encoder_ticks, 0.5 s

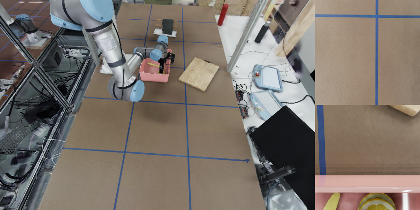R joints 26 -52 91 -87 108 74, 395 -91 26, 0 0 -100, -5 -100 0, 69. L joints -92 -75 -106 -89 -138 1, 388 827 238, 2 -3 -100, 0 -100 3, 87. Camera 415 -1124 1006, -3 57 -82, 100 6 1
2349,1452,3081,1059,3272,2886,69,996,1190,847,1035,479,2064,87

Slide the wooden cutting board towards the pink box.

2423,1482,3194,897,3304,2865,69,996,1190,847,1035,479,2064,87
